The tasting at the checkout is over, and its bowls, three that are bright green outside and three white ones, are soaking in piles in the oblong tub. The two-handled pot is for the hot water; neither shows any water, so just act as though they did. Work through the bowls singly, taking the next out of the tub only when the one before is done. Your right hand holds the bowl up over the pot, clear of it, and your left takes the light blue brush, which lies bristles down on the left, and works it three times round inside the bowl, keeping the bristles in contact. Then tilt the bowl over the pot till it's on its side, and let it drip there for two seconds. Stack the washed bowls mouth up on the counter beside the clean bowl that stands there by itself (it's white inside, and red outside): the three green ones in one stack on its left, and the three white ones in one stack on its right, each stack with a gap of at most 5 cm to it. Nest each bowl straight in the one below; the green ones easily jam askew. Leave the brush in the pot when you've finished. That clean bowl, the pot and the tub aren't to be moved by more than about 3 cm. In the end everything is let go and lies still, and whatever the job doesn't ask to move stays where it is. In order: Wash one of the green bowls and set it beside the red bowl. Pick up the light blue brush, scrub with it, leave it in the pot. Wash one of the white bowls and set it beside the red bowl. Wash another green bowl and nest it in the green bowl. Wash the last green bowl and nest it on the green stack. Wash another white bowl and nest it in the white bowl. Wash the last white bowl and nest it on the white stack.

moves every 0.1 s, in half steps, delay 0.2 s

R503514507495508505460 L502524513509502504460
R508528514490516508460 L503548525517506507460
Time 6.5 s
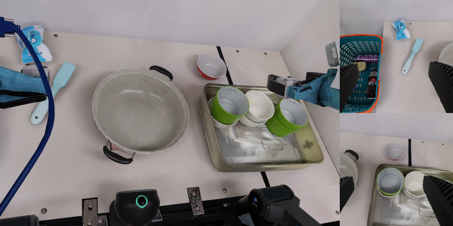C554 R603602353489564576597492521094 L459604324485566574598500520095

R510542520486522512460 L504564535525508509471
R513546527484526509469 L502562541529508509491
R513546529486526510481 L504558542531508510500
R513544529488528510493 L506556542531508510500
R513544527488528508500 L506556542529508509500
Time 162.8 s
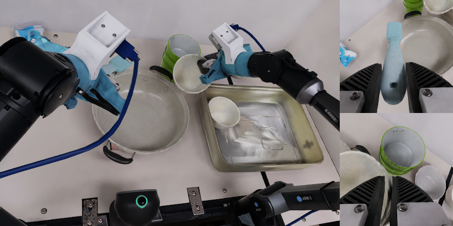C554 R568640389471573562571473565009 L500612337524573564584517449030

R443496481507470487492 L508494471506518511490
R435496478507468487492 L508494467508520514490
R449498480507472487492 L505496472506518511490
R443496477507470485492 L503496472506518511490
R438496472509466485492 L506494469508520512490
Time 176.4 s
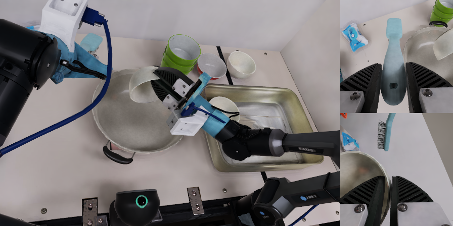C554 R531628361421498561519404520009 L487613346514574566598500480031

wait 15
R502500531487508502492
R507498560477514504492
R505498562475514503492
R513494574471518505492
R517494581466520506492
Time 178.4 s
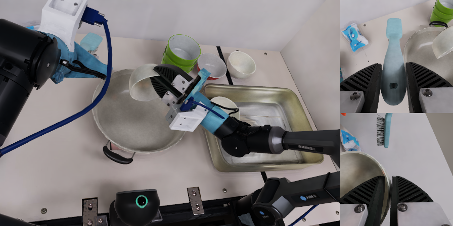C554 R531628366424501565521406526009 L487613346514574566598500480030

R518496568472516507492
R523492572470518509492
R529490575468520510492
R523492561474518507492
R529488562474518507492
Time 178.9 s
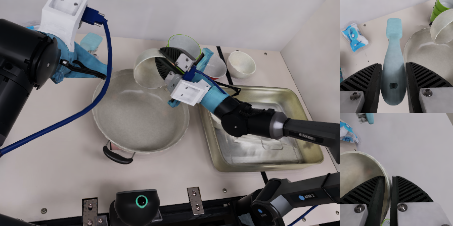C554 R535627381433512573530414541009 L487613346514574566598500480031

R536488566472522509492
R534488555474518509492
R540488556473520511492
R547488562471524513492
R539490550478518508492
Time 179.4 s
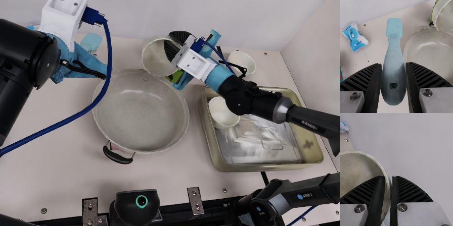C554 R542625393442522579542425551009 L487613346514574566598500480030

R545496553476520510492
R552502559473524513492
R542504547478520510492
R548506548477522512492
R555508553475526514492
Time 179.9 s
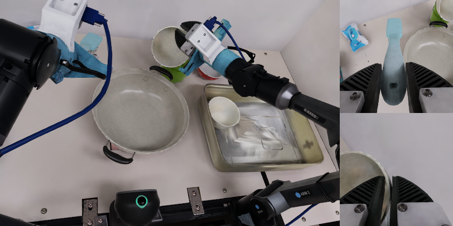C554 R550625403452530582554436555009 L487613346514574566598500480031

R547506543479522512492
R555506545479524514492
R560508548477526516492
R549506540481522515492
R557506541479526516492
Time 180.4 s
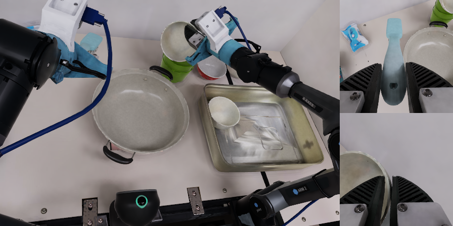C554 R559628411461539584566448554009 L487613346514574566598500480031

R563508542476528518492
R555504535481524515492
R563506534481526515492
R569508535479528514492
R558506529484522511492
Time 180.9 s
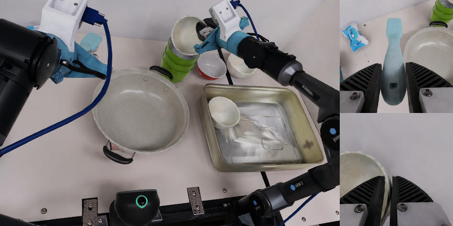C554 R569631419471546584579463548009 L487613346514574566598500480030

R566506529483526513492
R572508530481530517492
R559504523485524514492
R569506523483526513492
R575508522483530515492
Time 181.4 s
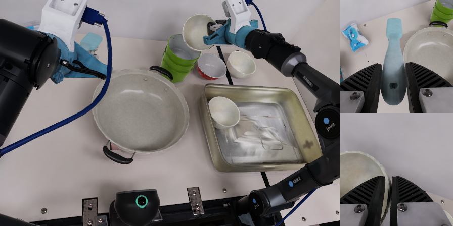C554 R582634425481555582590477536009 L487613346514574566598500480030

R562504518485526514492
R568510515485528515492
R577514514483530515492
R565510512486524512492
R570518509485528514492
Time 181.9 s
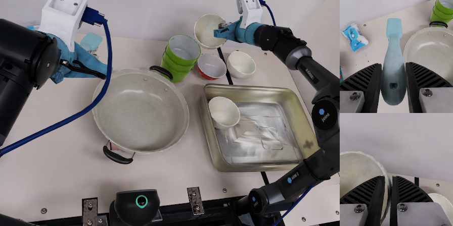C554 R594638429490562578597489521009 L487613346514574566598500480030

R573522510485530515492
R564518506487526514492
R572522505487530514492
R577524502486532518492
R565518502489528514492
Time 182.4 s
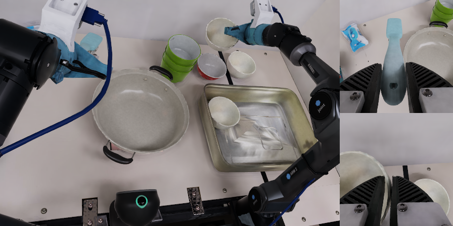C554 R605643431497567574600498506009 L487613346514574566598500480030

R571522499487530514492
R576524498487532516492
R564518498489526514492
R572520493487530514492
R577524492487534516492
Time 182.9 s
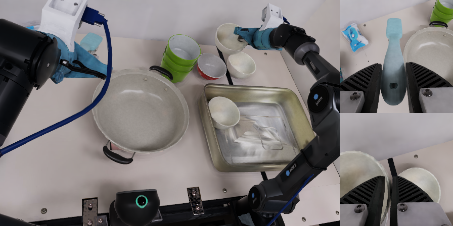C554 R619650432505573568598509484009 L487613346514574566598500480030

R563518491489528514492
R563520489490528512492
R559518487490526512492
R558516486492526513492
R547510488492520509492
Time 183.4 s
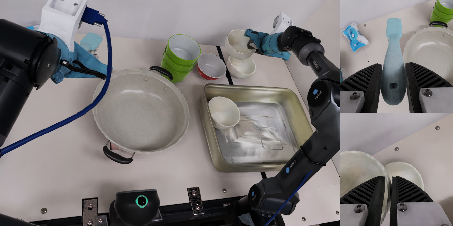C554 R628655431509578562593515467009 L487613346514574566598500480030

R536512491495516507492
R528512491495512505492
R526512491495512503492
R524510490497510504492
R524510492497510504492
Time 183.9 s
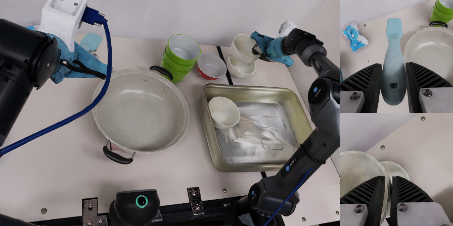C554 R634659430511580559589518458009 L487613346514574566598500480030

R524510492498508502492
R524512492497508504492
R522510492497508504492
R518506493498508502492
R514500492498506502492
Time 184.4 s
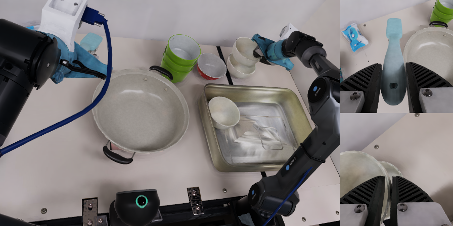C554 R637661429512581557587519454009 L487613346514574566598500480030

R509498494
R509496494
R509496494
R509496494
R509498494
R507496495
R505496497
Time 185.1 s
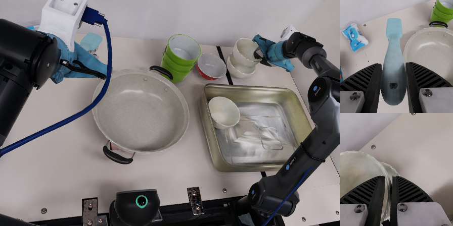C554 R638662429513581557586520452009 L487613346514574566598500480030

R500496498
R500494500
R500494502
R500494502
R500496502
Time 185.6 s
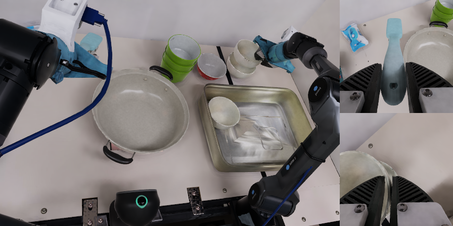C554 R639662428513582556585519451009 L487613346514574566598500480030

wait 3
R502498500
R504500501
R504514501
R504524501
R502524502
R500530500
R500534500
R500538498
R500540498
R500538498
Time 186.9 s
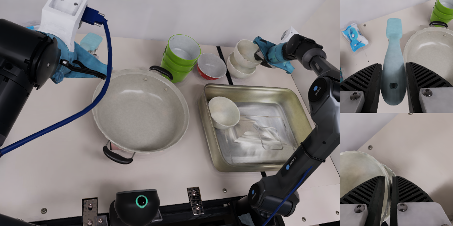C554 R639664429513581557585520452009 L487613346514574566598500480030

R500532498
R500528498
R500526498
R500524498
R500522498
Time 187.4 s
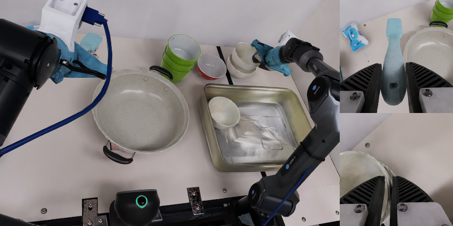C554 R639667429513581557585520452009 L487613346514574566598500480030

R500522498498500500522
R500520498498500500522
R500518498498500500516
R499520494
R498520489494500501500
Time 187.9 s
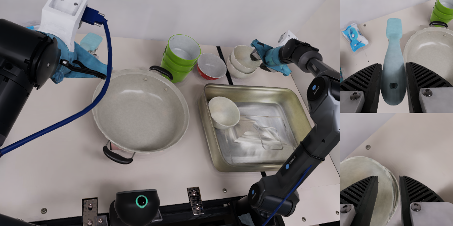C554 R639667430514580559585521452029 L487613346514574566598500480030

R498516491
R499508496
R498504498
hold
hold
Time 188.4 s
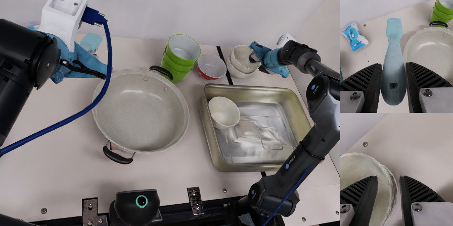C554 R639669429514581557585520451029 L487613346514574566598500480030

hold
R503474496
R505448493
R503416486
R499392484504498499500
R482406466504496499500
R465430449504492499500
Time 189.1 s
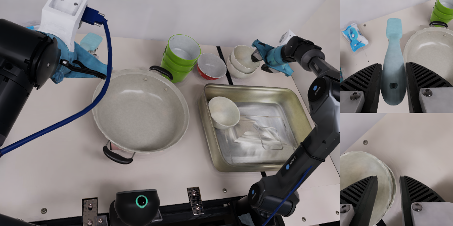C554 R639659426514582555585518451029 L487613346514574566598500480030

R463458448502492500500
R456482441502492500500
R449492435502490502500
R447494433502490500500
R449492435506490501500
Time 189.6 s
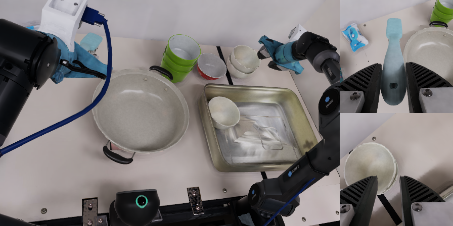C554 R633653413512583555588518455029 L487613346514574566598500480030

R451492434508490500500
R455496435508492501500
R458502433506492501500
R458504433506492501500
R460506433506492501500
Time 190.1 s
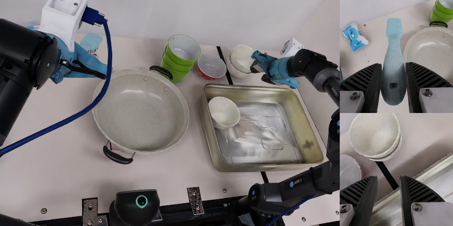C554 R625654399509583556590518460029 L487613346514574566598500480030

R464510432506492499500
R468514433508490500500
R471516438508492500500
R479508459506494499500
R482506468506494501500
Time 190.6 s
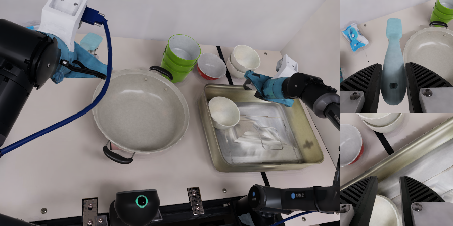C554 R618659383506582557592518465029 L487613346514574566598500480030

R487504473506494499500
R487506473506494499500
R486506477506496501500
R487502483506496501500
R490500490506496501500
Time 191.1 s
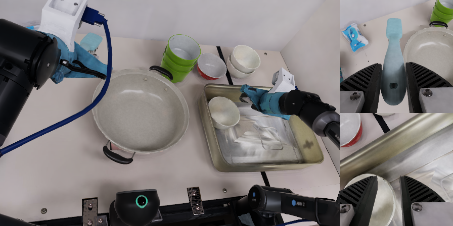C554 R616662375504582557593518467029 L487613346514574566598500480030

R489498492506498501500
R489498492506498501500
R490500490506498501500
R491500492506498501500
R494496497
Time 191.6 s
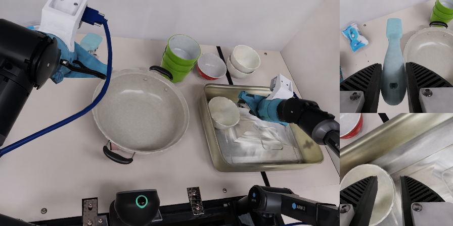C554 R614663371503582557593518469029 L487613346514574566598500480030

R495494503
R497492506
R497492506
R497492506
R497492506
R497494506
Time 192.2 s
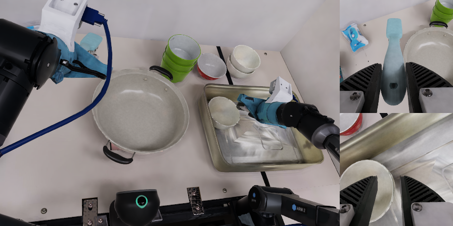C554 R614664371503581558593518469029 L487613346514574566598500480030

R497496504
hold
hold
hold
R498528502
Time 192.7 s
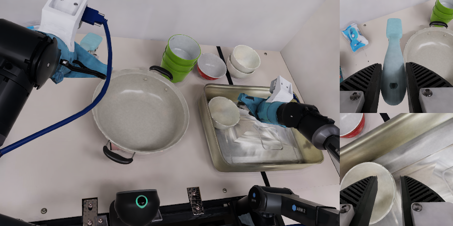C554 R614663371503580559594519470029 L487613346514574566598500480030

R497556504
R498566502
R500564502
R502548502
R501536504
R500528502
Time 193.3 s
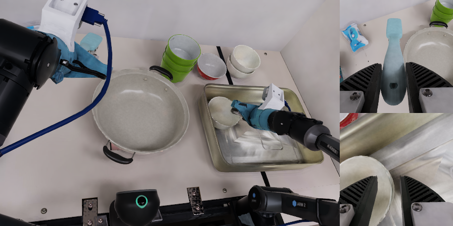C554 R613674372502580560593520470029 L487613346514574566598500480030

R500524500
R500518500
R500512498
R500508498
R500508498
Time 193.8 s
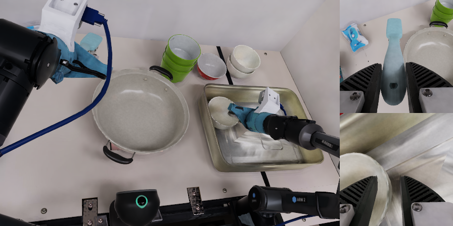C554 R613676372502580561593520470029 L487613346514574566598500480030

R500508498496498499470
R500508498496498499470
R500506498498498500484
R502504498498498500492
R502504498498500500492
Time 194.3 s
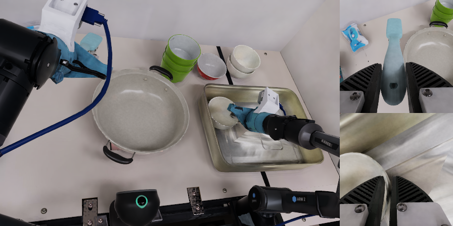C554 R613677372502580560594519471009 L487613346514574566598500480030

R503504496498500502492
R500488498
R500470498
R503444496
R502420500
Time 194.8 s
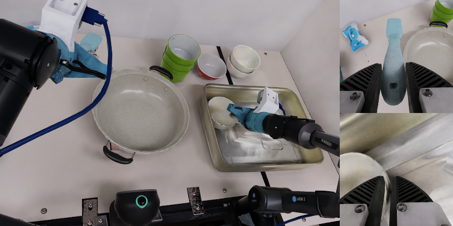C554 R613676371502581559594519472009 L487613346514574566598500480030

R502394509506502499492
R504380511508504500492
R504410509508504500492
R503444507508502500492
R501470506508502501492
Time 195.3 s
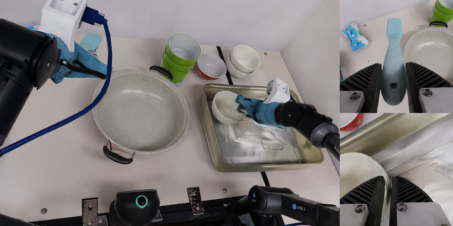C554 R613662370502583556594518470009 L487613346514574566598500480030

R500474508508500501492
R500474510508500500492
R500472510510500500492
R500476510508502501492
R500484508506502501492
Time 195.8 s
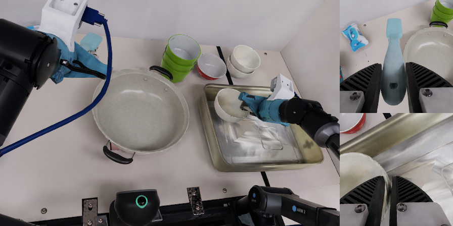C554 R613660370502582557594518471009 L487613346514574566598500480030

R499492506
hold
hold
hold
R484488511503484494492
